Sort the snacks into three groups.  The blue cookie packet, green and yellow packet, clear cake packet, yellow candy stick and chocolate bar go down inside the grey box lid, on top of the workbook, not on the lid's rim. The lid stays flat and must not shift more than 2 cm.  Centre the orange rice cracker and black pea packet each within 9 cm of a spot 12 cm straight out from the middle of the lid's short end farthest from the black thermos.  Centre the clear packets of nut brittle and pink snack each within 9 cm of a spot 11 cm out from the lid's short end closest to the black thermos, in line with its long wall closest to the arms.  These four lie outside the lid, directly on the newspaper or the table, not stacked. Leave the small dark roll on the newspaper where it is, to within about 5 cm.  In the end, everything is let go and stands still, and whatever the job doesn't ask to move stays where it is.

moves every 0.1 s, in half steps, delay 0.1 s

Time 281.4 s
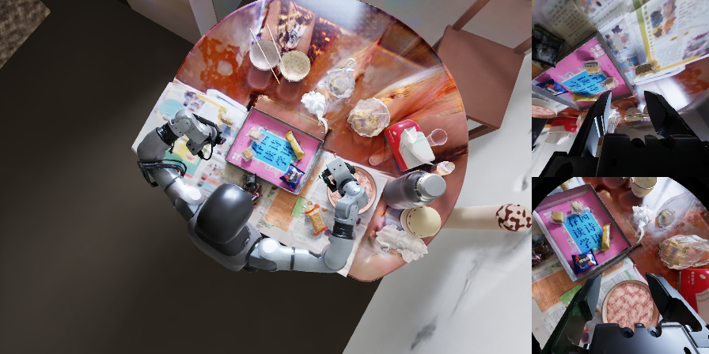C582 R556787298478577560586486550063e549752230 L461798329525594522441497581046e416756306

R504496500
hold
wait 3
L507502496499500498500e501502502
L527508486491502493500e510508508
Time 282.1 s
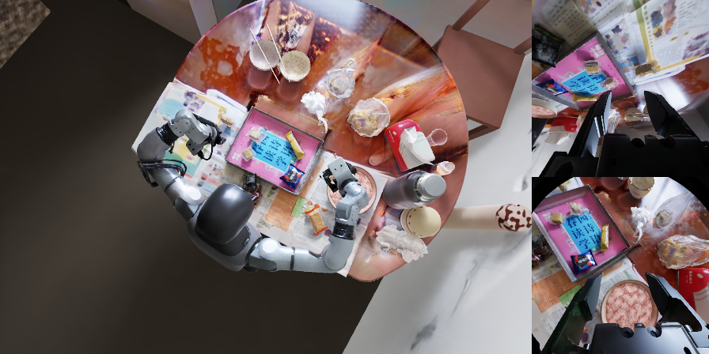C582 R557786298479577560586485549062e549752230 L461798329525594522441497581046e417756307

L555514472483504487500e519514517
L584520450472504480500e533520524
L601522431463504480500e545524529
L610524411456504484500e559526532
